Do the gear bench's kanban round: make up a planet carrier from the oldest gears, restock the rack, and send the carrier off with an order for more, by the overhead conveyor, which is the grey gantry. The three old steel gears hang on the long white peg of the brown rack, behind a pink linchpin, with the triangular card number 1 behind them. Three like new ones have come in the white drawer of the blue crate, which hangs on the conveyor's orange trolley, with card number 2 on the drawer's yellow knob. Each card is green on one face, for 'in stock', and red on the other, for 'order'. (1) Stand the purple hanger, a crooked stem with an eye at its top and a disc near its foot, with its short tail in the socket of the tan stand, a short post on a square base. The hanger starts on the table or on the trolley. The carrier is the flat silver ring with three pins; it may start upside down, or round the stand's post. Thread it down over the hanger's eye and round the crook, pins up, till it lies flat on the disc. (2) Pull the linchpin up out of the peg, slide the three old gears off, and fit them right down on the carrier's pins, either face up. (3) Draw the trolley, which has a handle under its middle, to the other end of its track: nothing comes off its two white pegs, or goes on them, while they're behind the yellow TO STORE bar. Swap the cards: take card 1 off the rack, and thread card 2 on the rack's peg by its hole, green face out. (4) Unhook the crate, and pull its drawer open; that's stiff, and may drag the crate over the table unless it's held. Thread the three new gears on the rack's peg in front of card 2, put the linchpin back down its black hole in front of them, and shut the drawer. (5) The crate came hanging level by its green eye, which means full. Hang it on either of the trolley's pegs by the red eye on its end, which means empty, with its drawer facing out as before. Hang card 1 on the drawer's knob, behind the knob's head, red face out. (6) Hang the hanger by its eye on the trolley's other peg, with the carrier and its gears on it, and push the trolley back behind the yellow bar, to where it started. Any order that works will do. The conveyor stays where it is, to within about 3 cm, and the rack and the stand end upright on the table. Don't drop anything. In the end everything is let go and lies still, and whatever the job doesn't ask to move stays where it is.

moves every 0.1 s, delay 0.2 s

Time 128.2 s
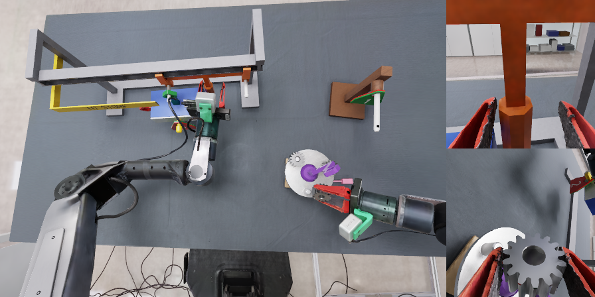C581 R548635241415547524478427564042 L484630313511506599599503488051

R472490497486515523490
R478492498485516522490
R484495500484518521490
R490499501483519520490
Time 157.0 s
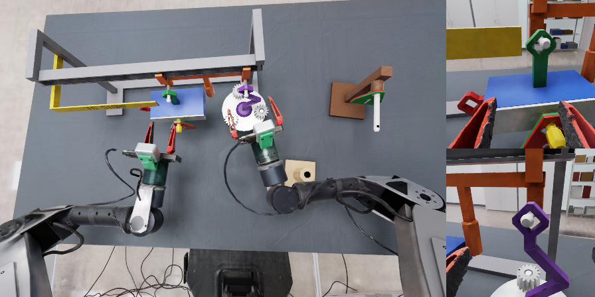C581 R510624295471491595596500529097 L452630285511507599599504489051

R564509503511503493500
R572512497512502489500
R577513491512501485500
R578516484511499482500
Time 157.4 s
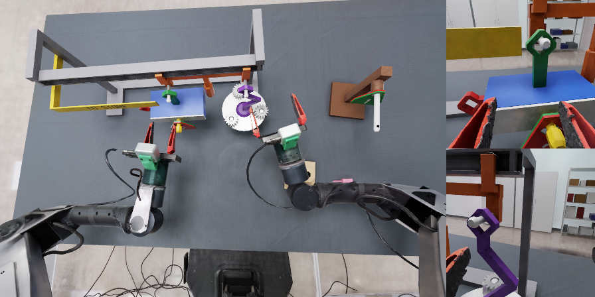C581 R528623295470476592595489528097 L452630285511507599599504489051

R575518478510497479500
R570521473507496476500
R564522471504496476500
R557522471501496477500
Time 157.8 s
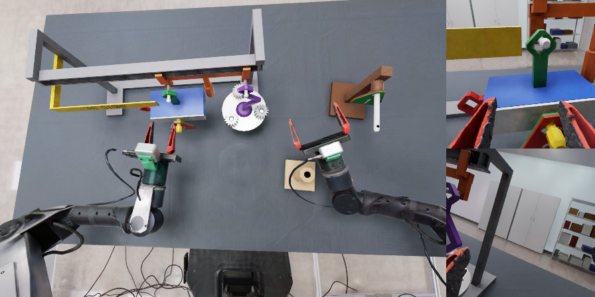C581 R552627287457470585587461531097 L452630285511507599599504489051

R549521474499496480500
R538516478499497484500
R526511486499499489500
R513506494498500495500
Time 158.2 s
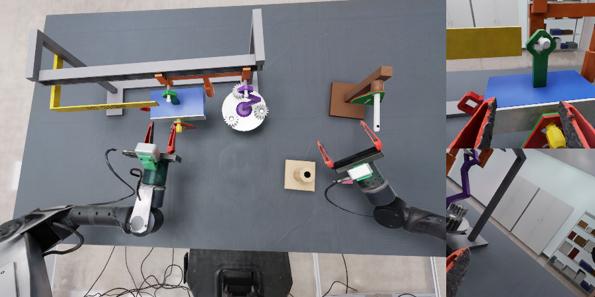C581 R569634277444481581571439535097 L452630285511507599599504489051

R505504498
R501502499
R500502499
R500502499
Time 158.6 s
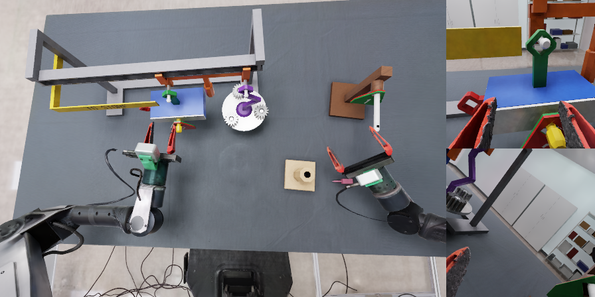C581 R572635275443485581568437536097 L452630285511507599599504489051

R500502500
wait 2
R501500501501500500500
R505500506505499497500
R511500514509498494500
R515499521513498490500
R517496526517497488500
R519496529518495486500
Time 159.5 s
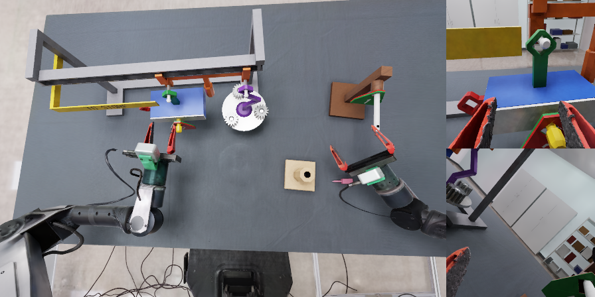C581 R576637278440483578561428532097 L452630285511507599599504489051

R521497531518494483500
R522498531517494481500
R524499530516494480500
R525501529514495480500
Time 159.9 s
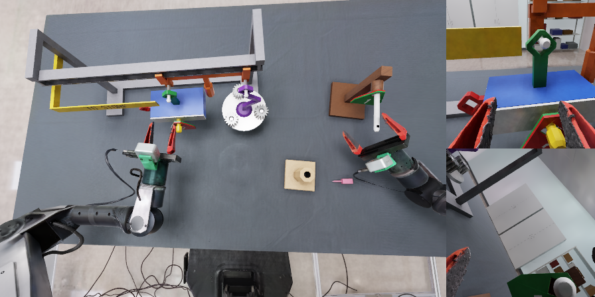C581 R586638288430483569540410518097 L452630285511507599599504489051

R525502528511496480500
R522502524508496482500
R520501521506497485500
R515500517505498489500
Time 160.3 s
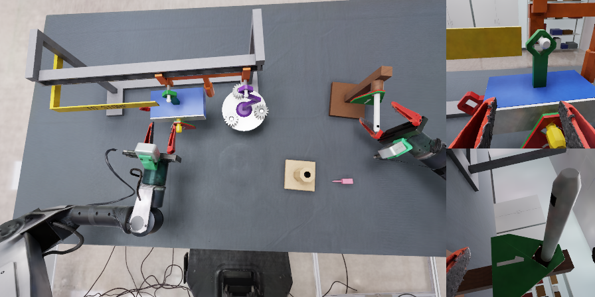C581 R597642296422496563511401508097 L452630285511507599599504489051

R507498511503498493500
R500497506502499498500
R497496504
R497497502
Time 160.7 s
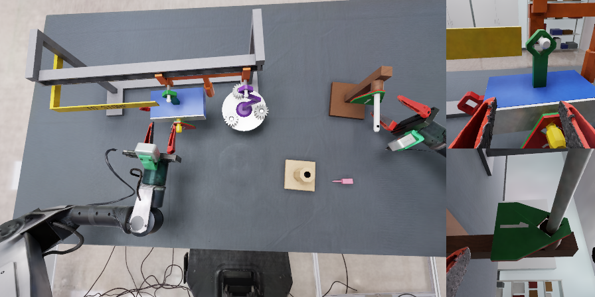C581 R603643300421503562500400505097 L452630285511507599599504489051

R498497502
R498497502
R497497502
R498497502
R499498501
hold
